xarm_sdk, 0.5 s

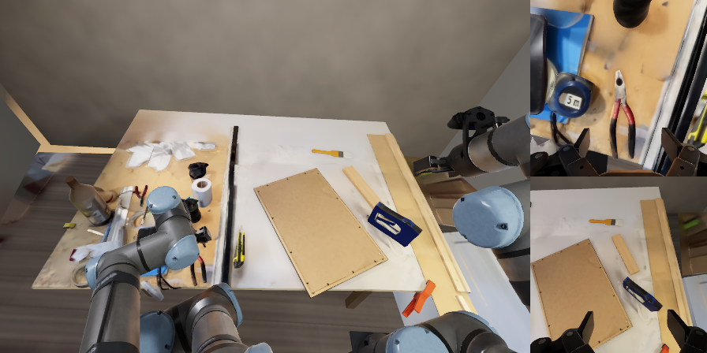R 372 -370 429, 48 -1 -88, 0 -100 1, 88. L 281 302 93, 6 -2 -100, 35 -94 4, 88. Camera -86 56 899, 66 1 -75, 5 -100 3
right.set_servo_cartesian([371.7, -369.8, 429.0, 179.0, -28.8, 0.5])
right.set_gripper_position(850)
left.set_servo_cartesian([280.6, 302.3, 92.9, 178.0, -2.8, 20.4])
left.set_gripper_position(850)

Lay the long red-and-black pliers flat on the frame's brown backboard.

left.set_servo_cartesian([249.8, 287.3, 54.0, 179.9, 0.4, 22.3])
